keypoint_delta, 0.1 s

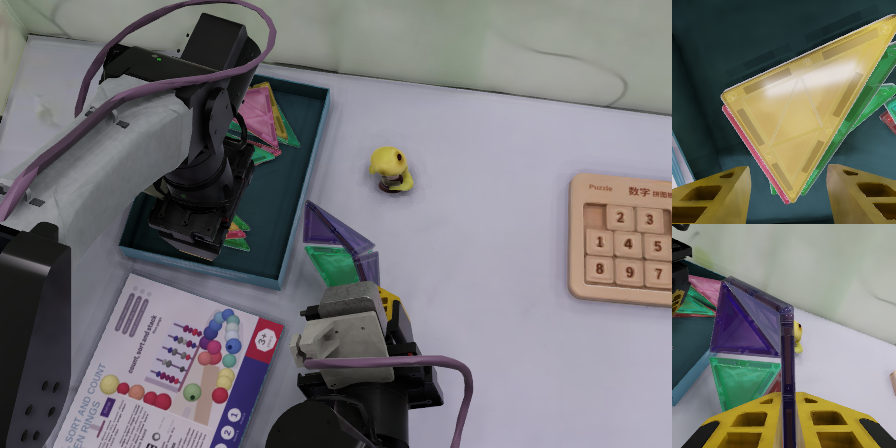R 30 688 191, 3 30 95, 95 -31 7, 5. L -120 779 301, 1 100 -1, 31 1 95, 39. Camera 817, 0 94 35, 100 0 0

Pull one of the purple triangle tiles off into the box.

R500500500505498500495502500 L500487500499500497502501506
